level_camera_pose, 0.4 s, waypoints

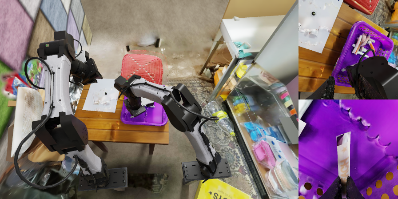R -82 826 390, -5 100 -7, 55 -3 -83, 8. L -226 601 452, 33 90 30, 85 -42 33, 29. Camera 855, -1 87 50, 100 1 0
R479706347495600493555497417008 L444650363533590530585458533029

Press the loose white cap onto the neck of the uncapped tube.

R481709347500600499556499417002 L443652363535590527584457533030
